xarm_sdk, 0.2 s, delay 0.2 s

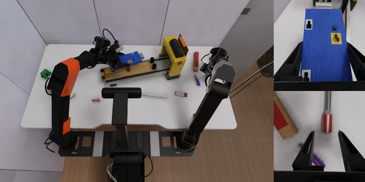R 386 -503 38, 33 -26 -91, -62 -78 -1, 44. L 415 4 134, 30 -79 -54, -93 -38 3, 76. Camera -178 -37 896, 46 -2 -89, -1 -100 2
right.set_servo_cartesian([386.3, -503.1, 38.3, -179.6, -24.9, -38.6])
right.set_gripper_position(387)
left.set_servo_cartesian([415.3, 3.7, 133.6, 176.4, -57.1, -64.8])
left.set_gripper_position(669)

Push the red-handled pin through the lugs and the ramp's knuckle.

right.set_servo_cartesian([386.3, -503.0, 38.3, -179.6, -24.8, -38.5])
right.set_gripper_position(384)
left.set_servo_cartesian([402.5, -24.0, 130.8, 176.2, -58.4, -71.6])
left.set_gripper_position(541)
